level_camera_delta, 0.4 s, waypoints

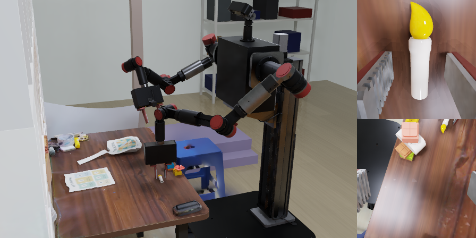R -120 686 1875, 27 87 -41, -82 -1 -57, 70. L -81 881 1669, 0 100 1, 98 0 22, 36. Camera 904, 0 34 94, 100 0 0

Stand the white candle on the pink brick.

R502502499499500500499 L500510501500499500467
